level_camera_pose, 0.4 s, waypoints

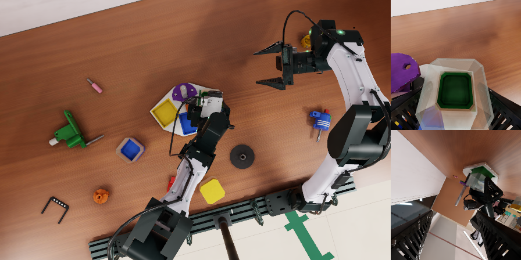R 181 735 207, -96 29 -5, 17 43 -88, 78. L 47 846 129, 9 62 78, 99 0 -12, 81. Camera 888, 0 100 4, 100 0 0
R545684302404529495517543412078 L512712282509562578599500488081

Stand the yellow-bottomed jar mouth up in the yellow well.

L510698263509572569600494493082
